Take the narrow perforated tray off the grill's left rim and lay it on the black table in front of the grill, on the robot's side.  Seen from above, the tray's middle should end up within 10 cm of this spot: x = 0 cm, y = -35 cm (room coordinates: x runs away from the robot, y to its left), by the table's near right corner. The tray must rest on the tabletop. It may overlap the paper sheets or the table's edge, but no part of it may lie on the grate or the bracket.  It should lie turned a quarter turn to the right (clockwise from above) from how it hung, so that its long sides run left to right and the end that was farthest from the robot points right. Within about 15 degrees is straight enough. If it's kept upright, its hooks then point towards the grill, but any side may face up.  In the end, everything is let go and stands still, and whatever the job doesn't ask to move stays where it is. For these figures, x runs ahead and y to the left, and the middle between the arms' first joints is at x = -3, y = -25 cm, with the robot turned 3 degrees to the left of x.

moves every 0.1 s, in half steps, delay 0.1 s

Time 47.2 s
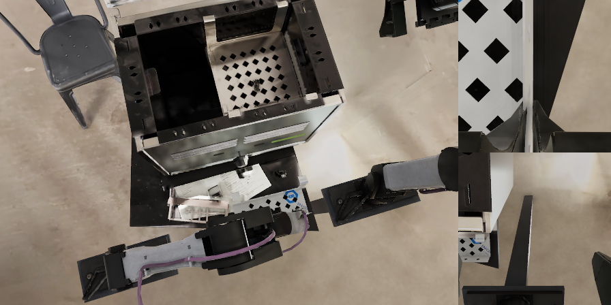C577 R583640345486589544596501528087 L537771258559579515523501403003

L521522505501502494498
L517514505501504494498
L512508502
L504510501
L500510500
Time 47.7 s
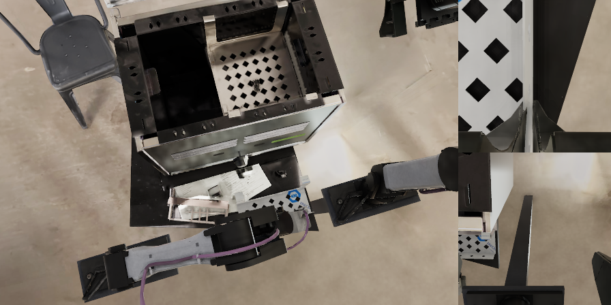C577 R583640345486589544596501528087 L540776259561578515523501403003

L498508500
L494506499
L494506499
L492506499
L492506499
L492506499
L492506499
L492506499
L492506499
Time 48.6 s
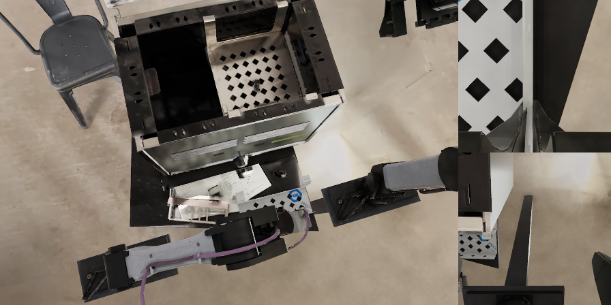C577 R583640345486589544596501528087 L541777259562577516523501403003

L492506497
L493504495
L495504495
L493504495498502502540
L493504495498500502540
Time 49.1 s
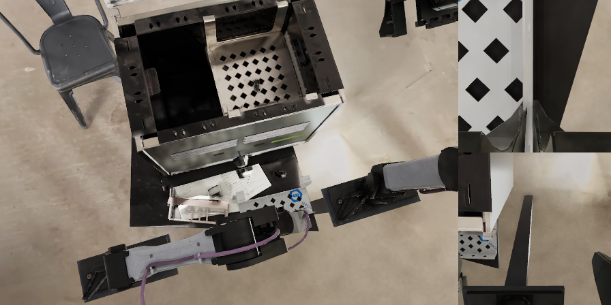C577 R583640345486589544596501528087 L541777260562577515522502402009

L495504495498500502533
L497500495498500500507
L496500497
L496500497
L496500497
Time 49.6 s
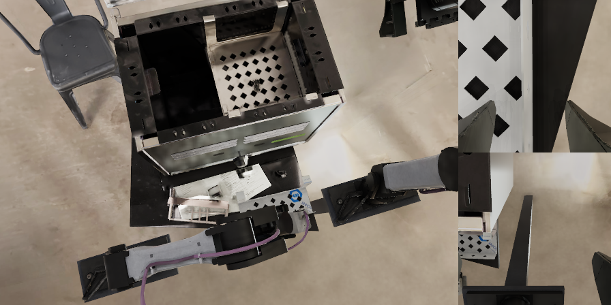C577 R583640345486589544596501528087 L541777259562577515521502402047

L497500495
L493480495
L491460495
L481418493
L488372496
L492346499501498490500
L486348496501500490500
